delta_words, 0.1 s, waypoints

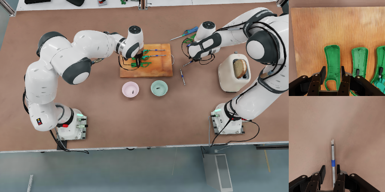R 346 1056 663, 1 100 0, 50 0 -86, 30. L -55 1056 629, 0 100 0, -2 0 100, 39. Camera 1098, -1 94 33, 100 1 0

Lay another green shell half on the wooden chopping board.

R right 4 down 23 away 3 tipaway 0 open 1 L right 1 up 2 away 2 tipaway 0 open 10
